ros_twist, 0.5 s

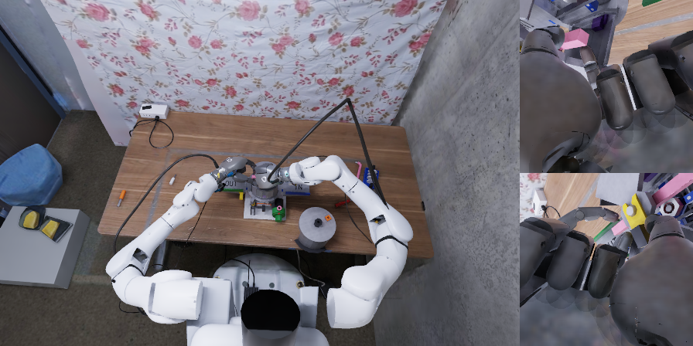R 517 6 190, 67 0 -74, 0 -100 0, 22, tips -57 -147 228, -55 -177 229, -21 -142 134, -1 -145 130, 17 -145 120. L 543 52 164, -1 -51 -86, 100 -4 1, 22, tips -75 151 215, -74 182 215, -35 150 115, -15 151 116, 7 157 113. Camera -93 26 1264, 51 0 -86, 5 -100 2

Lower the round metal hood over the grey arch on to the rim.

right_twist: {linear: {x: -0.017, y: -0.069, z: 0.080}, angular: {x: 0.15, y: 0.11, z: -0.29}}
right_gripper: {position: 0.025}
right_thumb: {thumb_x: 0.000, thumb_y: 0.000, thumb_z: 0.000}
right_index: {index_x: 0.000, index_y: 0.000, index_z: 0.000}
right_middle: {middle_x: 0.000, middle_y: 0.000, middle_z: 0.000}
right_ring: {ring_x: 0.000, ring_y: 0.000, ring_z: 0.000}
right_little: {little_x: 0.000, little_y: 0.000, little_z: 0.000}
left_twist: {linear: {x: -0.024, y: 0.020, z: 0.077}, angular: {x: 0.05, y: -0.26, z: -0.25}}
left_gripper: {position: 0.046}
left_thumb: {thumb_x: -0.006, thumb_y: -0.011, thumb_z: 0.003}
left_index: {index_x: -0.006, index_y: 0.015, index_z: 0.003}
left_middle: {middle_x: 0.000, middle_y: 0.000, middle_z: 0.000}
left_ring: {ring_x: 0.000, ring_y: 0.000, ring_z: 0.000}
left_little: {little_x: 0.000, little_y: 0.000, little_z: 0.000}
